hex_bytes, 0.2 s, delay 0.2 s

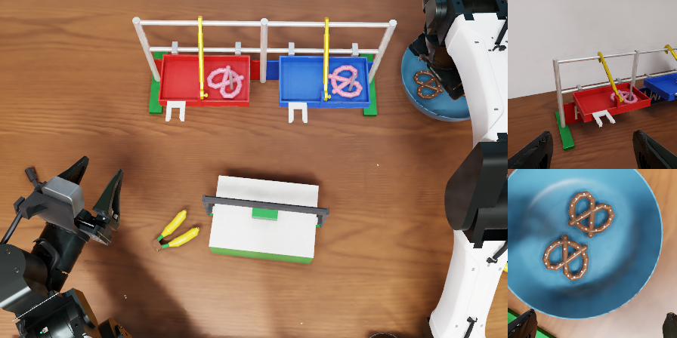R 336 755 447, 37 91 17, 51 -4 -86, 76. L -221 662 230, 37 3 93, 93 0 -37, 51. Camera 901, -1 94 33, 100 1 0

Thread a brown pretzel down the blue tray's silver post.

80F79B9037BA86B8D62718008008008008008006E2
